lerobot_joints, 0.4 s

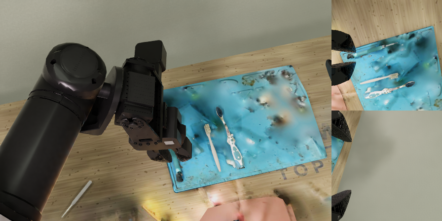R joints -4 -7 -30 -148 10 69 56, 483 -343 260, 94 24 -24, 25 -97 1, 92. L joints -77 5 -70 -45 132 74 53, 491 -56 55, 1 -28 -96, -41 -88 25, 18. Camera 162 94 761, 52 -20 -83, -37 -93 0
{"right_j1.pos": -4.2, "right_j2.pos": -6.7, "right_j3.pos": -30.2, "right_j4.pos": -148.0, "right_j5.pos": 10.2, "right_j6.pos": 69.5, "right_j7.pos": 55.6, "right_grip.pos": 100, "left_j1.pos": -77.0, "left_j2.pos": 5.4, "left_j3.pos": -70.0, "left_j4.pos": -45.4, "left_j5.pos": 131.6, "left_j6.pos": 73.7, "left_j7.pos": 53.3, "left_grip.pos": 19}

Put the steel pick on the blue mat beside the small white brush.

{"right_j1.pos": -4.2, "right_j2.pos": -6.7, "right_j3.pos": -30.2, "right_j4.pos": -148.0, "right_j5.pos": 10.2, "right_j6.pos": 69.5, "right_j7.pos": 55.6, "right_grip.pos": 100, "left_j1.pos": -86.3, "left_j2.pos": 3.1, "left_j3.pos": -82.0, "left_j4.pos": -38.5, "left_j5.pos": 116.4, "left_j6.pos": 83.7, "left_j7.pos": 29.8, "left_grip.pos": 21}
